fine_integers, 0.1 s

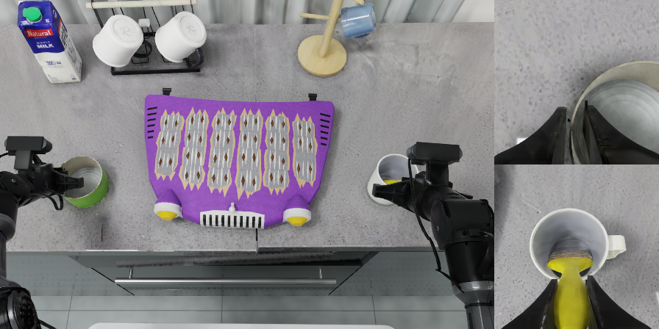R 308 -309 159, 59 -5 -81, -9 -100 0, 18. L 369 401 46, 54 0 -84, 0 -100 0, 11. Camera 1 -7 871, 44 0 -90, 1 -100 0
30781,-30924,15875,29563,-1321,9640,1810,36935,40055,4551,30124,-7,8750,1120

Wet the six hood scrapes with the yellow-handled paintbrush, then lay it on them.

30779,-30943,15879,29554,-1315,9638,0,37054,39951,4644,30096,-49,8827,24
